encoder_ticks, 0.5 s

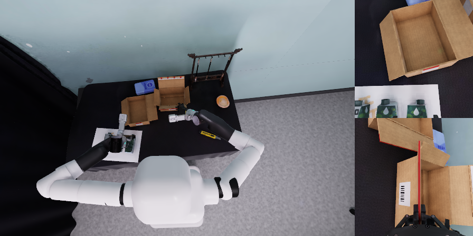R joints 54 45 -73 -101 2 25 24, 514 -54 143, 57 53 -63, 74 -1 67, 4. L joints -72 84 96 -130 -116 31 52, 345 289 122, 43 2 -90, -13 -99 -9, 66. Camera 31 -42 1264, 34 -1 -94, -6 -100 -1
2662,2558,1221,899,2076,2329,2316,4,1234,2999,3142,567,725,2403,2639,66

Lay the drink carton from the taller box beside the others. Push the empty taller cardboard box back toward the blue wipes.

2662,2558,1221,900,2076,2329,2316,45,1234,2999,3142,567,725,2403,2639,66
